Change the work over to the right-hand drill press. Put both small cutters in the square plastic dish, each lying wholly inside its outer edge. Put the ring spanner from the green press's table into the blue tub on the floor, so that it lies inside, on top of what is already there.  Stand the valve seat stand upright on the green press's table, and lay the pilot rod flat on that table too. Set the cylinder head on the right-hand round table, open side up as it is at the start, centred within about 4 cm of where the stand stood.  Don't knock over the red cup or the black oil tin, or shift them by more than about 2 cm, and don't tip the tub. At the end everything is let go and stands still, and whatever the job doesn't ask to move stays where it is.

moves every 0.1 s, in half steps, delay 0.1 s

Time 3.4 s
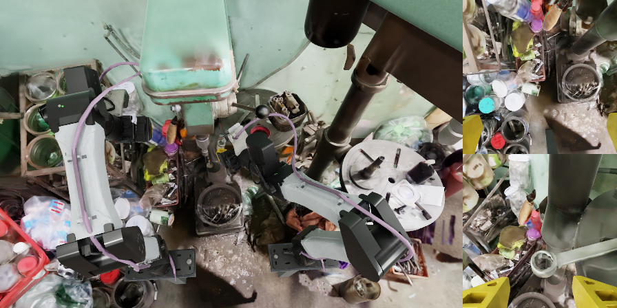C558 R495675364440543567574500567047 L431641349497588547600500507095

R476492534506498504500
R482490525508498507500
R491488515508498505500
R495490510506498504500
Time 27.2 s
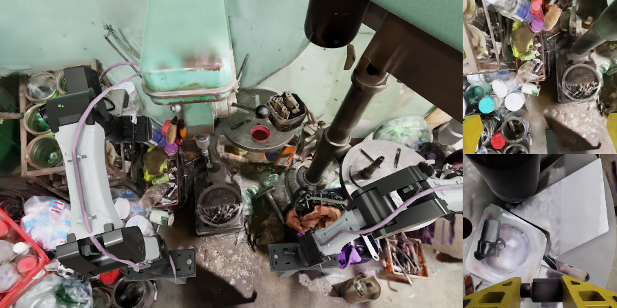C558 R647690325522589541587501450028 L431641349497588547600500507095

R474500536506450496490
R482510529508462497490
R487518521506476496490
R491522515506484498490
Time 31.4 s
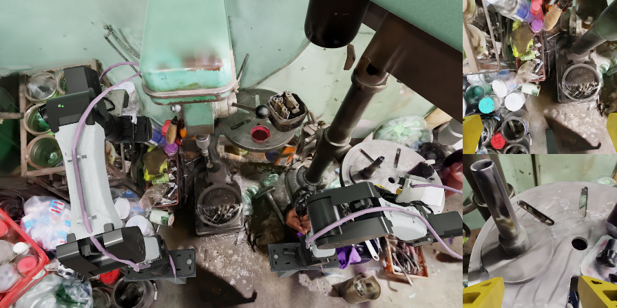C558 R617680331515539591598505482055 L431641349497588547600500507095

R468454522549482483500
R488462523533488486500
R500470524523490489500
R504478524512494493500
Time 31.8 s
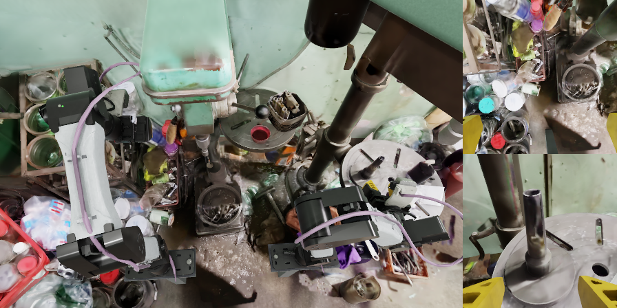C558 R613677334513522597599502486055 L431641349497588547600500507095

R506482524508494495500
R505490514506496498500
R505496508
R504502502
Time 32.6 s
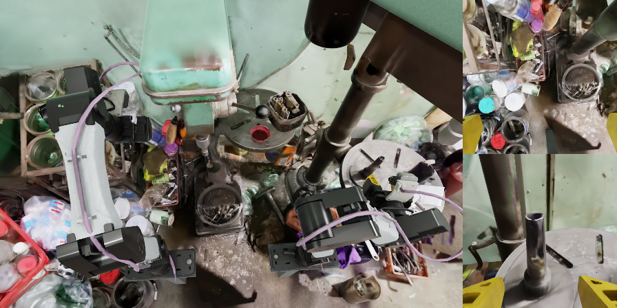C558 R614675336511518598599500488055 L431641349497588547600500507095

hold
hold
hold
hold
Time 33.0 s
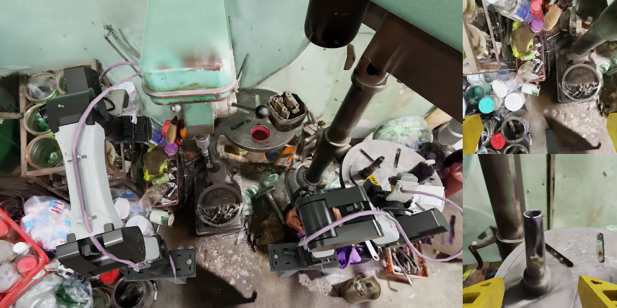C558 R614675337511518598599500489055 L431641349497588547600500507095

R497502514
R498506528
R501510544
R511510553498506498500
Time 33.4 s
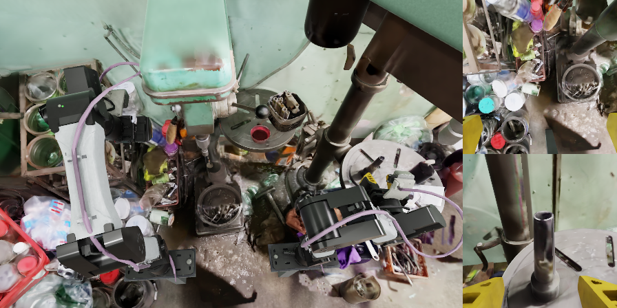C558 R611676341506517598600503493055 L431641349497588547600500507095

R521506551498510496500
R527500546498512494500
R532496534501514492500
R530496526501514492500
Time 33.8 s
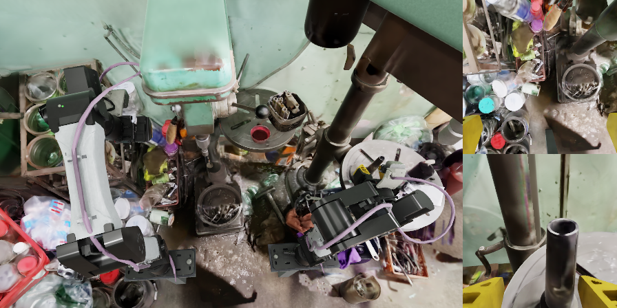C558 R611679349505518598600504495055 L431641349497588547600500507095

R529494516501514492460
R524492508500512494460
R518492501500508496469
R506492502502502498485
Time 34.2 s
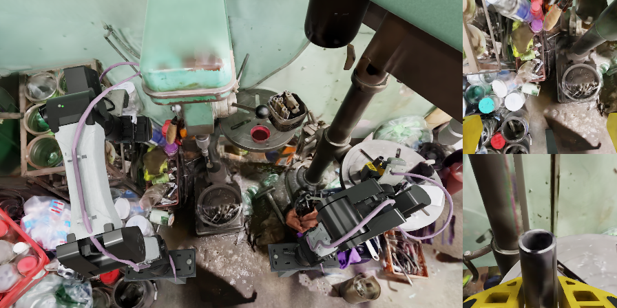C558 R614679351510518598599501489023 L431641349497588547600500507095

R506492502502502498485
R506492502502502498485
R506480502
R506466502502502496490
R506452502
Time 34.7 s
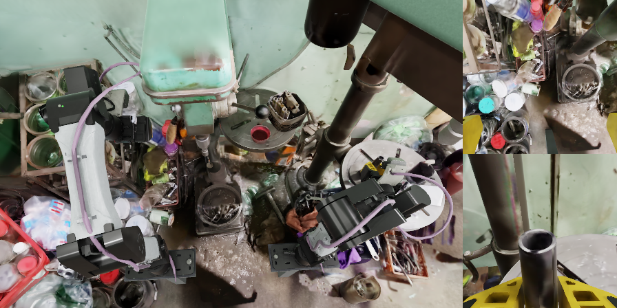C558 R614679351511519598599501489023 L431641349497588547600500507095

R508438503502500494490
R506440502505498492490
R508440505507496488490
R508442507509496485490
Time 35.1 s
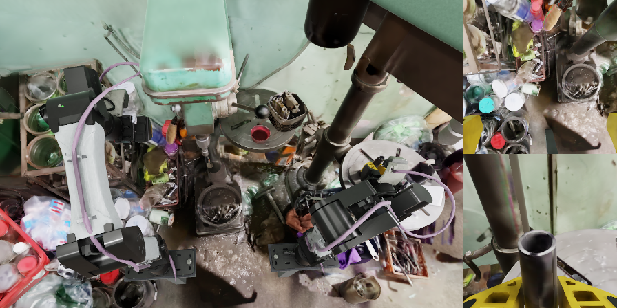C558 R614679350512522597599505487023 L431641349497588547600500507095

R508442507511496485490
R508442507511496485490
R508442507511496485490
R508444507511496483490
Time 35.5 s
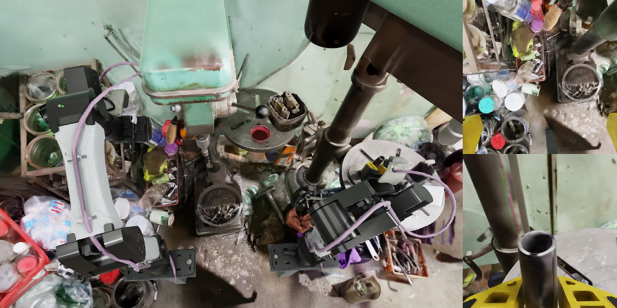C558 R614679350512523597599507486023 L431641349497588547600500507095

R508446507511496481490
R508448507511494479490
R510448507512494477490
R510452507510494475490
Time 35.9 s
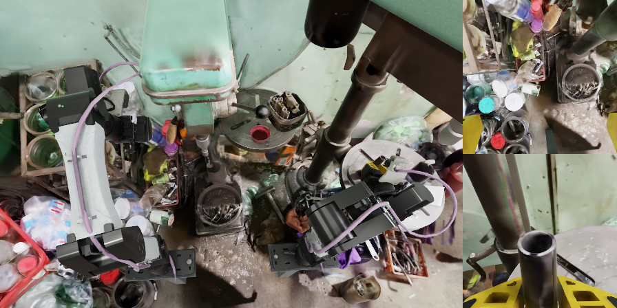C558 R614678350512523597599510486023 L431641349497588547600500507095

R506458506510494477490
R504470504507496480490
R502480502505496484490
R504488500503500488490
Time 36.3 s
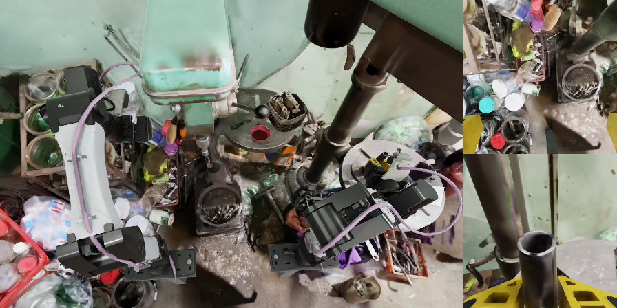C558 R614673351510519598599504489023 L431641349497588547600500507095

R506492500503500490490
R506494500502502494490
R504496500
R504500500
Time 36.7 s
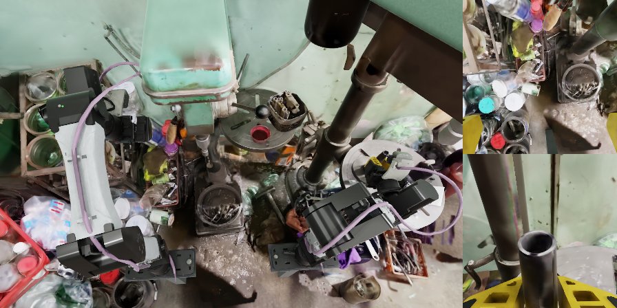C558 R614672351510517598599501490023 L431641349497588547600500507095

R504502498
R504504498
R502504500
hold
R502504500
R502504498
R502504498
R502504498
R479488509498494500490
R459472517498488500490
R430448527498480500490
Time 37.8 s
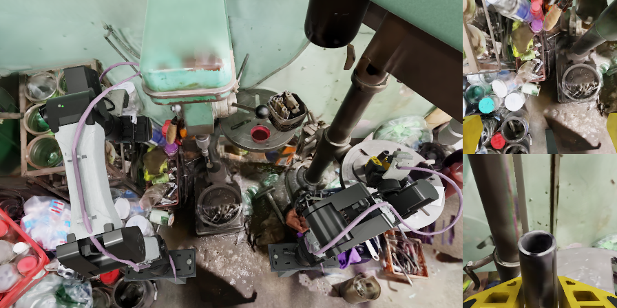C558 R614671352510517598599501490023 L431641349497588547600500507095

R409428538500472498490
R403418540500470498490
R405418536500472500490
R408422530498474502490
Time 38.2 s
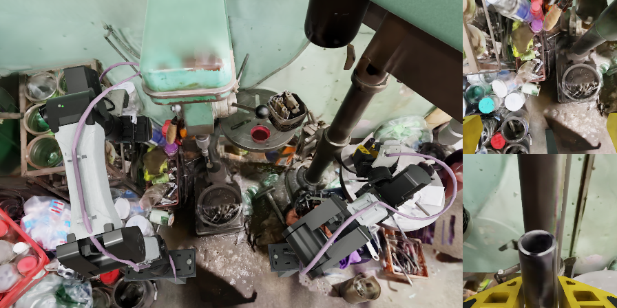C558 R598660358493516599600497507023 L431641349497588547600500507095

R408428526496476504490
R408428524496478504490
R410426522496480504490
R410422520496480502490
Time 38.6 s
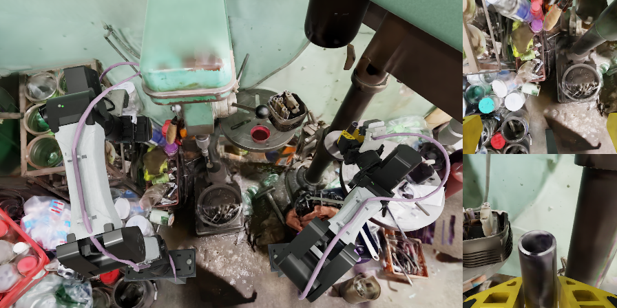C558 R583650362478515596597497522023 L431641349497588547600500507095

R413418518496480502490
R413416518498482500490
R413416516500482498490
R409418516500482498490
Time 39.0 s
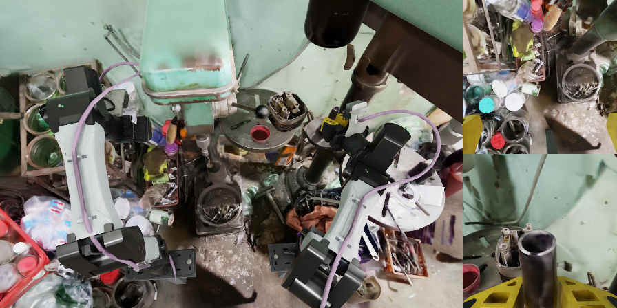C558 R564638366461516591592499540023 L431641349497588547600500507095

R409418516502482498490
R406426522504482498490
R406434530504482498490
R407454542504484498490
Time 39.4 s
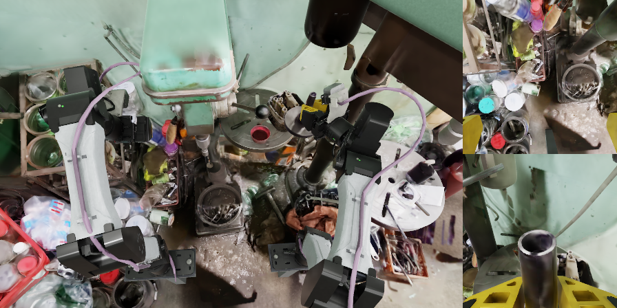C558 R546627368445515582583498556023 L431641349497588547600500507094

R409468550504486498490
R412480558508488499490
R416478565514490499490
R423476573522494499490
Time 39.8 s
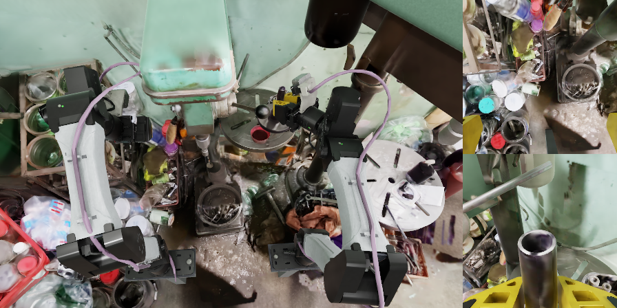C558 R529631372434521572574503567023 L431641349497588547600500507094

R431474580528496500490
R438470588534498502490
R444468596536498502490
R451470603536500504490
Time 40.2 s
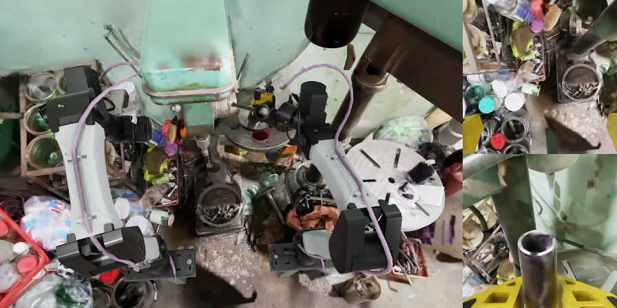C558 R515643384427525564567506574023 L431641349497588547600500507094

R457468607536500506490
R462472586538504506490
R462478564538506506490
R470480536536504506490
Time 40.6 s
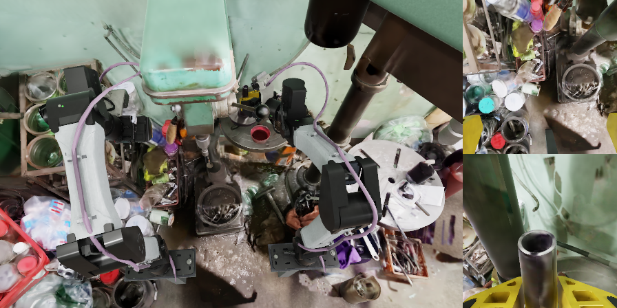C558 R508654396426525563566506575023 L431641349497588547600500507094

R476488523534504506490
R489510511520504503490
R498534506508506501490
R502520506506506500490
